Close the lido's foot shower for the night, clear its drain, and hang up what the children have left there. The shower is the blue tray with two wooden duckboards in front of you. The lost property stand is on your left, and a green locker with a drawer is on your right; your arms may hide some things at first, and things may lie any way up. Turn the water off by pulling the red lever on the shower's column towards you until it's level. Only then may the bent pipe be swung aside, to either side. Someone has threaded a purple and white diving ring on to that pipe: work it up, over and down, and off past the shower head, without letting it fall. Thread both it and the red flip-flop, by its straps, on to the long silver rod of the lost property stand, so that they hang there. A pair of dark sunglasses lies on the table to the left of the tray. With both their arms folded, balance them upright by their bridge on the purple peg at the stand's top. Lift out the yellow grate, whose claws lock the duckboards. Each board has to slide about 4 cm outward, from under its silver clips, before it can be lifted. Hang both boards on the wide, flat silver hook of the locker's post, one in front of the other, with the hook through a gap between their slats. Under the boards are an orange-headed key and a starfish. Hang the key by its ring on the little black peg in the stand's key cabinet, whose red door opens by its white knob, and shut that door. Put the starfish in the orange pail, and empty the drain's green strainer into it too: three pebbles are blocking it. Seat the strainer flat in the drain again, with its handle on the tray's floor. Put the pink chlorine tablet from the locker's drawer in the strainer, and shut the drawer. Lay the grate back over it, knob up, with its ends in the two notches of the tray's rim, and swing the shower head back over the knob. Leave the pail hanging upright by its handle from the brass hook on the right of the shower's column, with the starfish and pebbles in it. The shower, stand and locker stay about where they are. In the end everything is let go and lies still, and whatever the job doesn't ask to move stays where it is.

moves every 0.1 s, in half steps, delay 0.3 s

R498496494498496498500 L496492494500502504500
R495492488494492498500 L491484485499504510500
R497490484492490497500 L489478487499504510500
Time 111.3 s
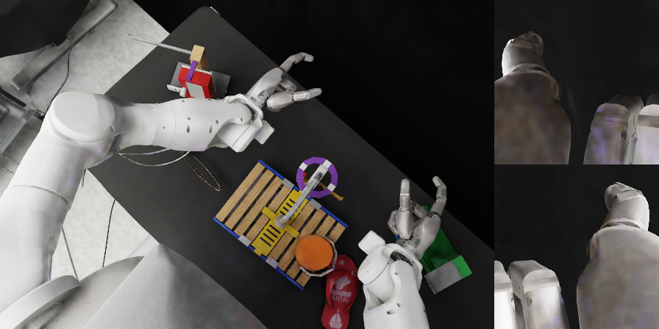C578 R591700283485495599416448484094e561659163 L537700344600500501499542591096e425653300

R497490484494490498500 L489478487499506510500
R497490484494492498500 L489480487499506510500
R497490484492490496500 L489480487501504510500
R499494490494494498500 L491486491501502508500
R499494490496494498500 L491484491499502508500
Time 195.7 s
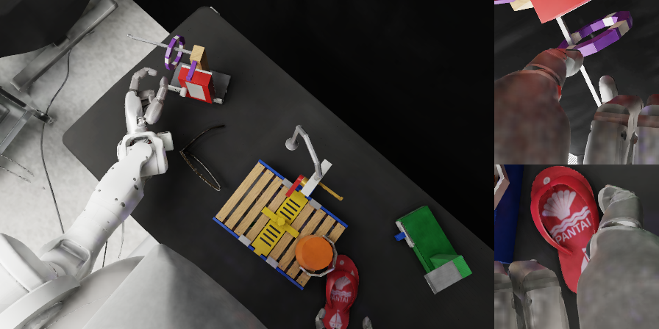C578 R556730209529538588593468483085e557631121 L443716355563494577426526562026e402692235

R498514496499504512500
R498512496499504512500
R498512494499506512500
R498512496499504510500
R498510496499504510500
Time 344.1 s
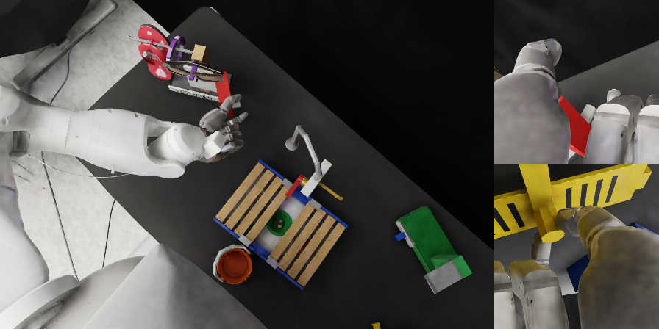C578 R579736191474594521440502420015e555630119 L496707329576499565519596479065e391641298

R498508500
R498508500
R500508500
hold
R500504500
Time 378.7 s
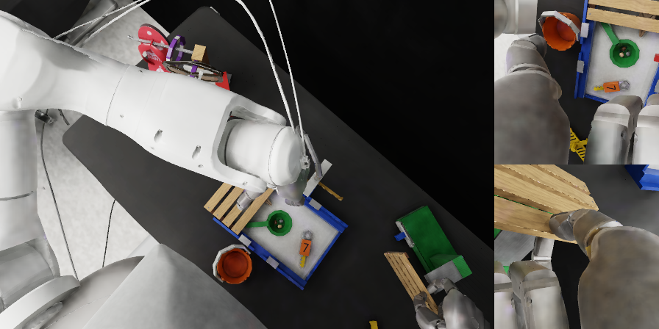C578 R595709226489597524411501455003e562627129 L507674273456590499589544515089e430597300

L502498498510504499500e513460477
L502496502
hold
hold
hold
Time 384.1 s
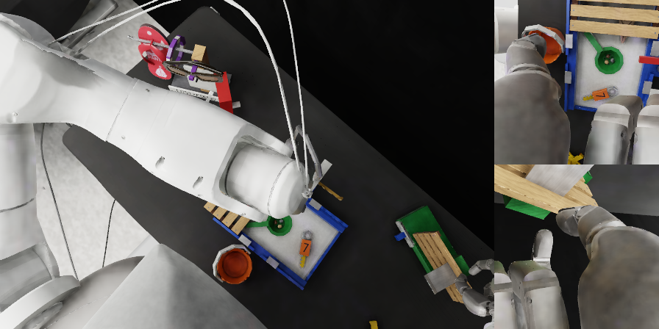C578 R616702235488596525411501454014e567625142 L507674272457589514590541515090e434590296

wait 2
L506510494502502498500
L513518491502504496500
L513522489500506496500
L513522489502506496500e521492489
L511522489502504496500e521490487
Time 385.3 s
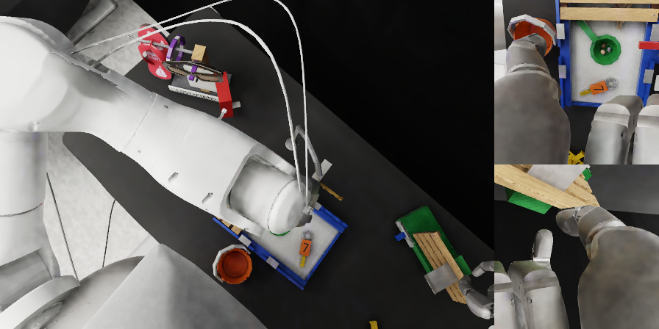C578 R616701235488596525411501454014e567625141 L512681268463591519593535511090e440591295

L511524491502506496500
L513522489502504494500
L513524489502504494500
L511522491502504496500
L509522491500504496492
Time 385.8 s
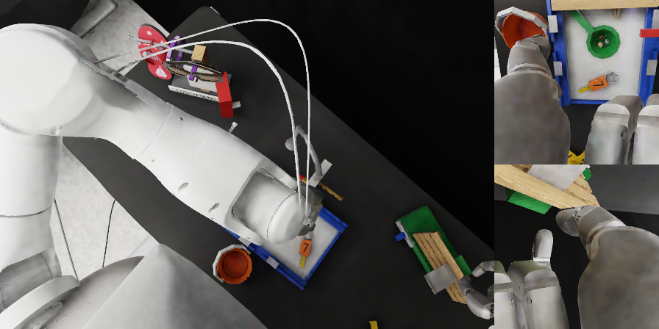C578 R616701235488596525411501454014e567625141 L515687265469592522595531507084e444594295

L509524491500506496492
L511524491502506496486
L511524491502504494489
L506518492
L506518492500504498484
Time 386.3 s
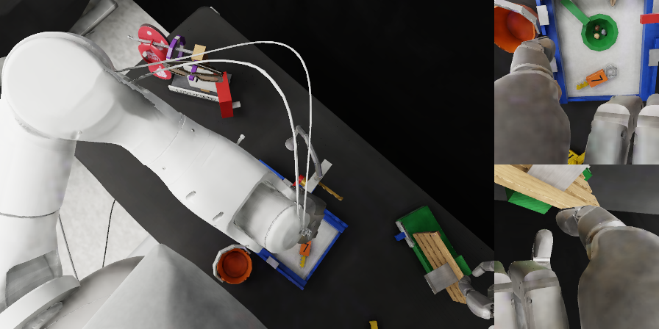C578 R616701235488596525411501454014e567625141 L518693263474593525596527503068e448597294

L511524491500506496492
L511526489500506494493
L511524491500506494492
L506518494
L506518492500504498490
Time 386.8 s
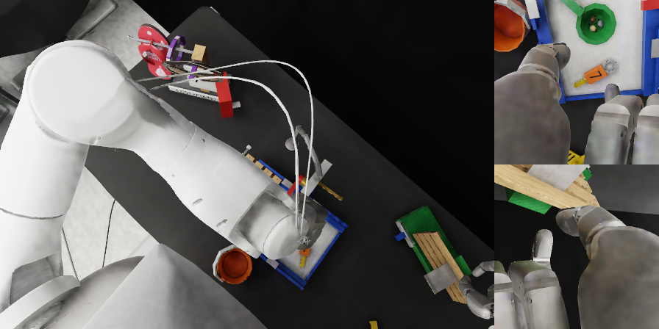C578 R616701235488596525411501454014e567625141 L521699260479594526598522499049e451601294

L511522491500506494492
L511524489500506494500
L511522489500506496500
L511522489500506496500
L511524489500504494500
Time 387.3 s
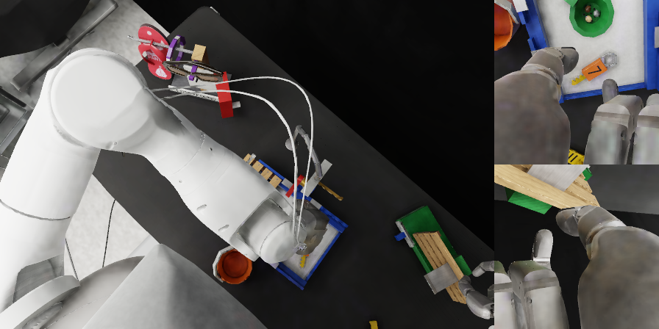C578 R616701235488596525411501454014e567625141 L523705258484595527598518494034e455605294

L511524491500504494500
L511524491498506496500
L513524491498506496500
L511524489498506496500
L511524489498506496500
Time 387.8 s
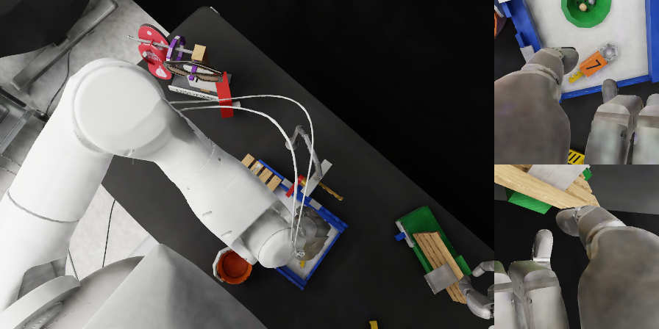C578 R616701235488596525411501454014e567625141 L526711256491596528599513489034e458609293

L511524491500504496500
L511524489500504496500
L511522489498506494500
L506514494
L506512496
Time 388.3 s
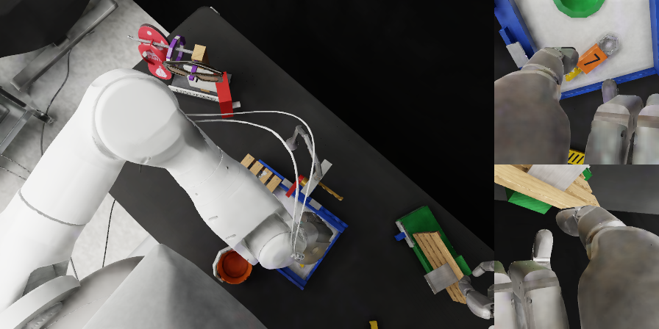C578 R616701235488596525411501454014e567625141 L529717253496596527598509484034e461614291

L508516497500502498500
L506518494498504496500e498528506
L506516494e496528508
L504516496498502500500
L504514496498504498500
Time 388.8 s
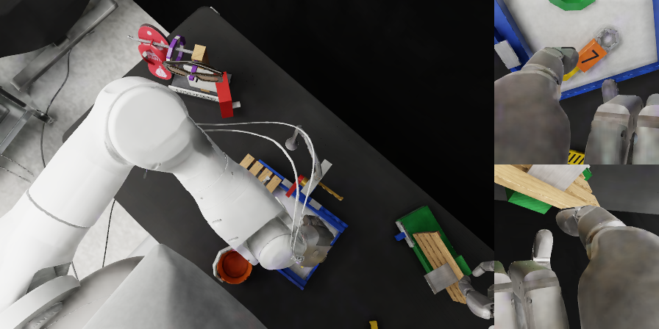C578 R616701235488596525411501454014e567625141 L532721252500596527598505480034e463618291

L504512496
L504510496
L504510496500502498500
L504510496e494520506
L504508498e492522507
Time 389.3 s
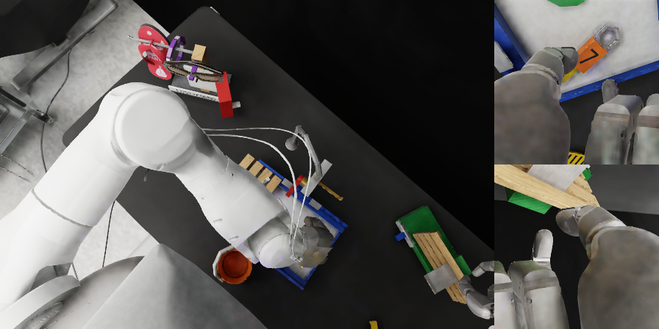C578 R616701235488596525411501454014e567625141 L533725251502597526598504479034e463622291

L502508498498502500500
L502506498
L502506498
L502508498500502498500
L502508496
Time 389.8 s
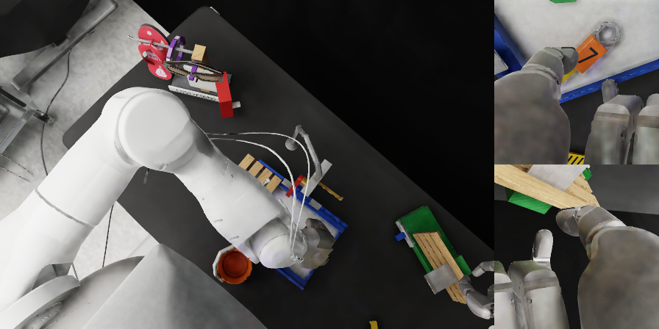C578 R616701235488596525411501454014e567625141 L534727251503597525597502477034e463626291

L502508498
L504508498498500498500e494518504
L504506498e492518505
L500508498500502500500
L502504498
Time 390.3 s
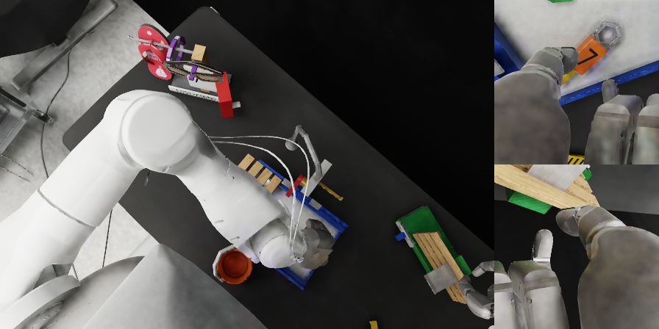C578 R616701235488596525411501454014e567625141 L535728250505597525597501476034e463627291

hold
hold
hold
hold
L502508500
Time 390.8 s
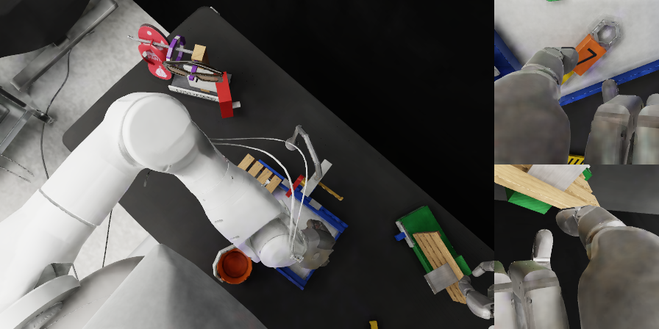C578 R616701235488596525411501454014e567625141 L535729250506597525597501475034e462630291

L502516502
L502516502
L504514502500498498500
L502512502
L502510502
L502510502e494518502
L502510500e492518501
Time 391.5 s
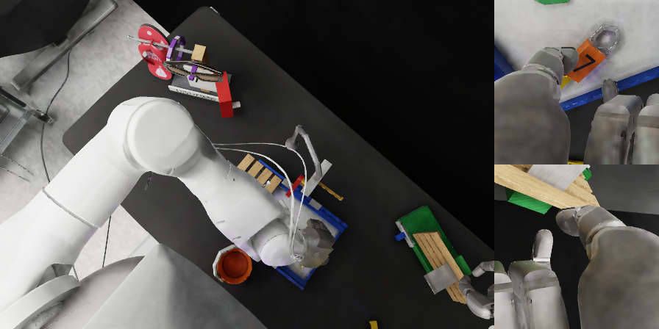C578 R616701235489596525411501454014e567625141 L536733251506597524597500476034e463632291

L500510502
L502506502
L502506502
L500508502
L500506500
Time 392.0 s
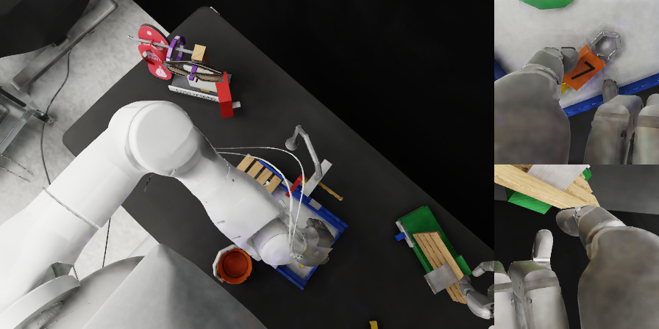C578 R616701235489596525411501454014e567625141 L536735251506597525597500476034e462635290

L500506500
L500508502e494516502
L500508502e492516501
L500508504
L500506502
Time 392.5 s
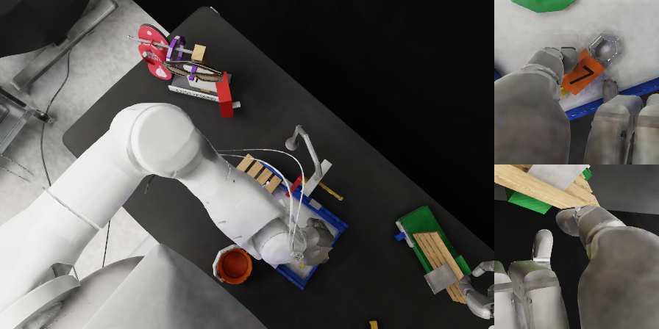C578 R616701235489596525411501454014e567625141 L537737251507597525597500476034e462636290

L500506500500500500489
L500504500500500500489
L500502500500500500473
L500502500500500500477
L500500500500500500483
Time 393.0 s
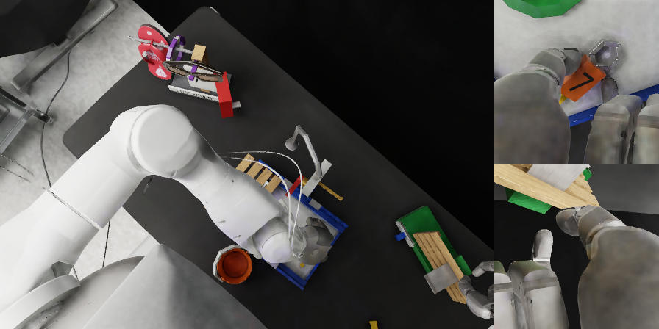C578 R616701235489596525411501454014e567625141 L537739252506597524597500476025e462638290

L500500500500500500483
L500502500500500500483
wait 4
L498488500
L498476500
L500470502
L500472502500498500490
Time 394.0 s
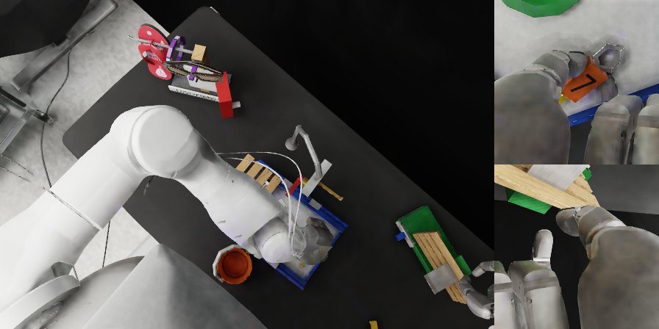C578 R616701235489596525411501454014e567625141 L536738251506597524597500476020e461638290

L502482502
L494484504494494502490
L486480501490490503490
L484478503490490505490
L490486503494494504490
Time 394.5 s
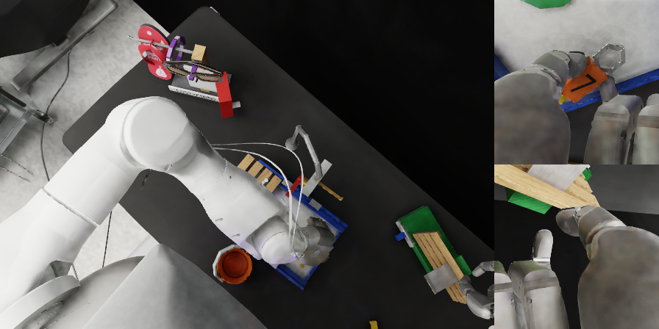C578 R616701235489596525411501454014e567625141 L536732251505597522597500478020e460635292

L488490503492492503490
L478488501488486505490
L476488502486484505490
L484490503490488503490
L482492503490490503490
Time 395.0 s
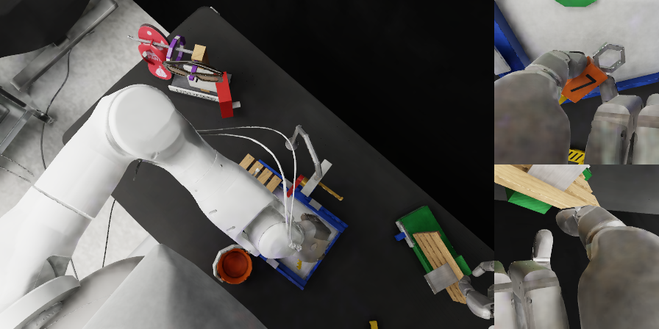C578 R616701235489596525411501454014e567625141 L531728251499599513599503487020e455633296

L478490501486486505490
L476488502484484507490
L482492503488488505490
L482492503488490505490
L476490500486486505490
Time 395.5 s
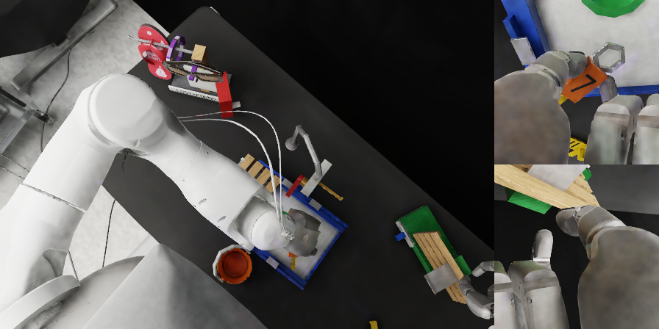C578 R616701235489596525411501454014e567625141 L525725252493600500600507499020e448633299

L476488502486484505490
L482492503488488505490
L482492503488488505490
L476490502484486505490
L476490506484484505490
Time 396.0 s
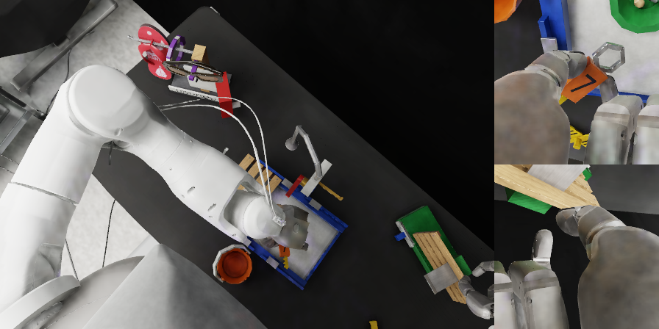C578 R616701235489596525411501454014e567625141 L520723252489599487599512509020e440633302

L486492505490490503490
L486492505488490503490
L478490507482486507490
L475492510482484507490
L488496507490490503490
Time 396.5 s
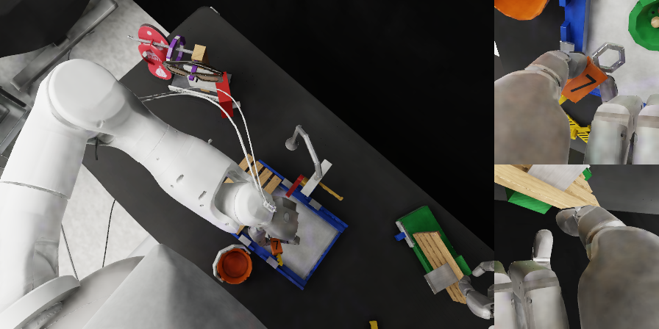C578 R616701235489596525411501454014e567625141 L514721253487595472597518518020e433634304

L488494507490490503490
L481490511482486505490
L479492515482484505490
L479494517482484505490
L479492517480484505490
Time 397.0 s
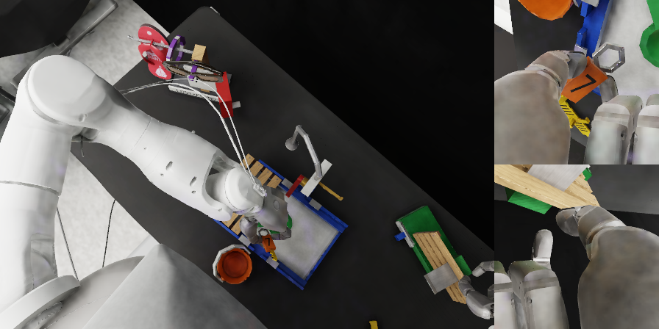C578 R616701235489596525411501454014e567625141 L509719255486589457593527526020e425634305

L481492519480484505490
L485494521482484505490
L485496523482486505490
L483494523480486505490
L489496513488490503490
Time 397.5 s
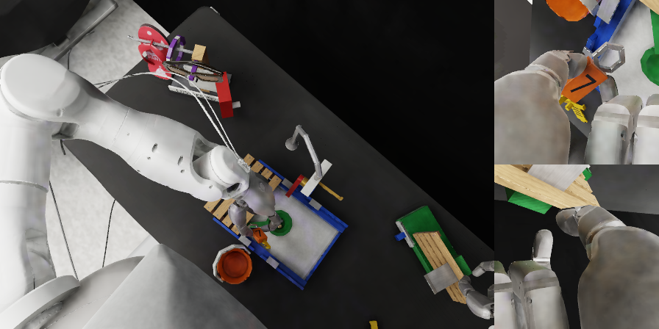C578 R616701235489596525411501454014e567625141 L504717260490579440587536534020e416634305

L493498516490492501490
L491496521484488503490
L486498525482486505490
L491498517488490501490
L491496517486490501490
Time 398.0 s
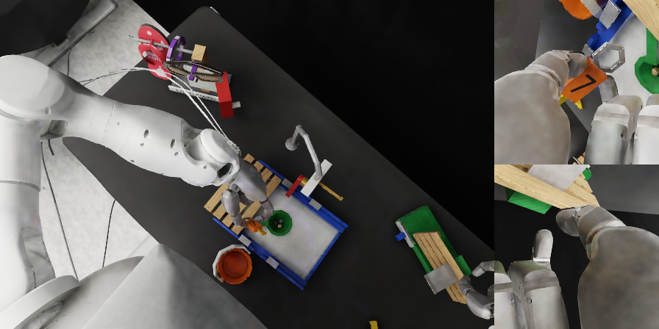C578 R616701235489596525411501454014e567625141 L500716265495569428582545536020e410635305

L489496521482488503490
L489498523480486503490
L493498516488492501490
L491498517488492503490
L489496521482486503490
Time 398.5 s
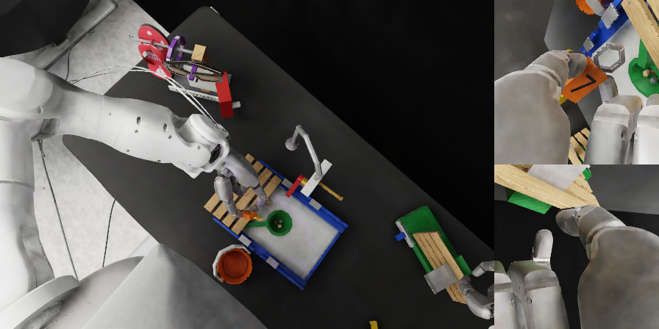C578 R616701235489596525411501454014e567625141 L497716271502556417577552537020e406635304

L486496525480484503490
L493498516488492501490
L493498514488492501490
L489496519480488503490
L487496523480486503490
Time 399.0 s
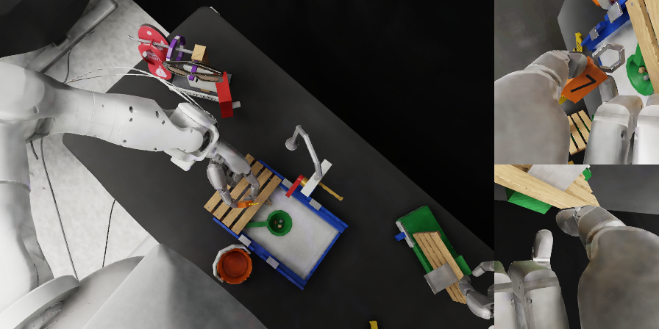C578 R616701235489596525411501454014e567625141 L494715276509545411572559537020e403636303

L489496523480486501490
L489496523478484503490
L489498521480486503490
L489496521480486501490
L487496523478484503490
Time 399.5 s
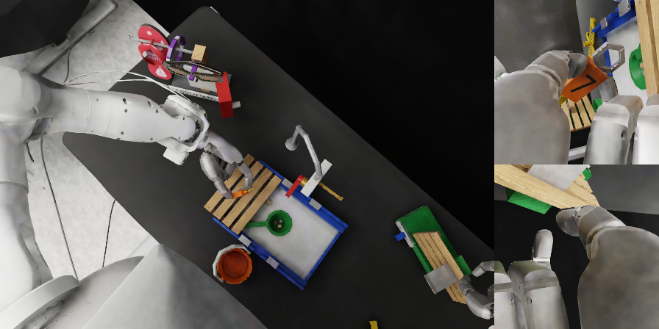C578 R616701235489596525411501454014e567625141 L491714281520527406566568533020e400638302

L487498521480486503490
L489496521478486501490
L487496523476484500490
L489498519482488503490
L489496519480488503490
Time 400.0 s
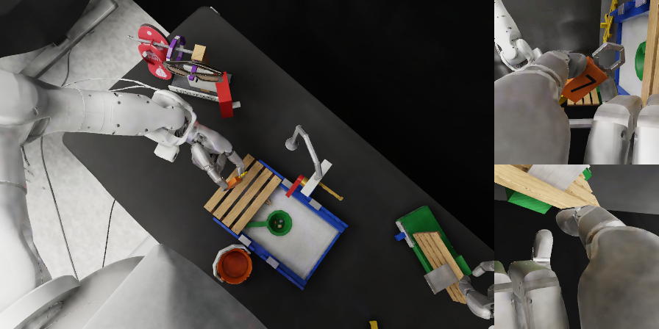C578 R616701235489596525411501454014e567625141 L488713287533508406561575527020e399639301

L487496523476484500490
L489498517480486501490
L489498517480486501490e487514491
L487498523476484500490e485516489
L487502517480486503490
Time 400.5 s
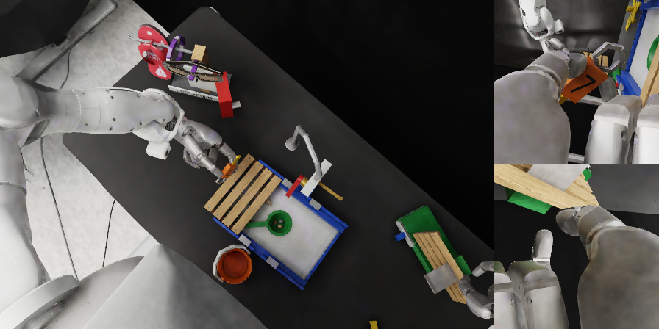C578 R616701235489596525411501454014e567625141 L485712293545490411556580519020e397641300

L489500517482486501490
L489498523476484500490
L491500517480486501490
L491500515482486501490
L487500523476482500490
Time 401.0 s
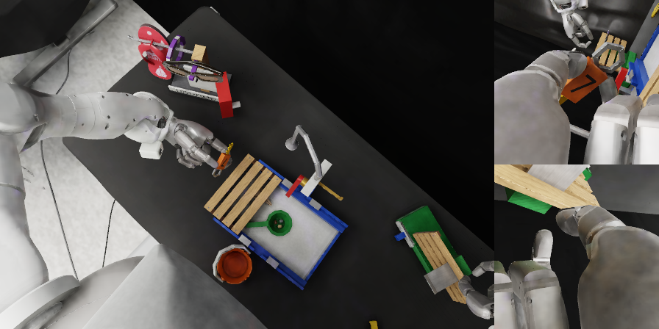C578 R616701235489596525411501454014e567625141 L482712299557472423554584510020e395644299

L489502517482488501490
L491502515482488499490
L489500523476482498490e489512491
L491502515482486501490e487510491
L489504515482486501490
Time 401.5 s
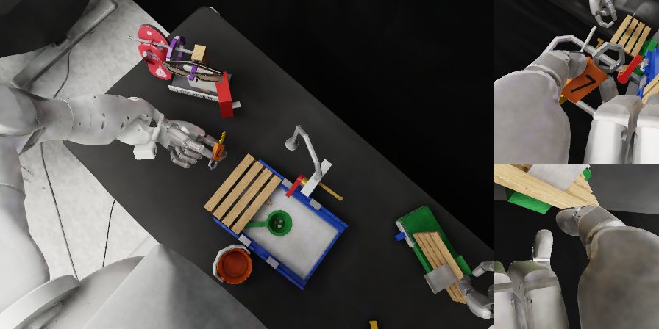C578 R616701235489596525411501454014e567625141 L479712304567459438553585502020e394646298

L489500523476482498490
L491502517482486499490
L491502517482486499490
L489502521476482498490
L493504516482486501490
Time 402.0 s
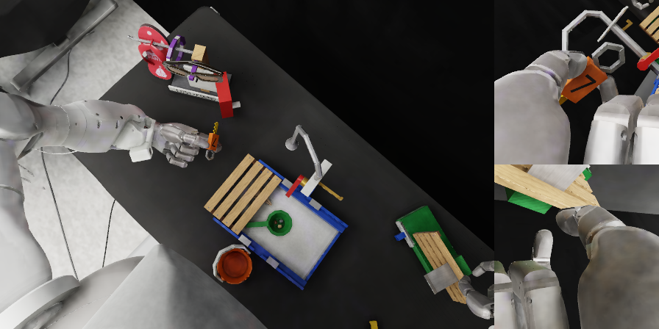C578 R616701235489596525411501454014e567625141 L476712308574449457554584493020e392648296

L493502516482486499490
L489502523476482498490
L491504515482486499490
L493502516484486499490
L490504523476480498490
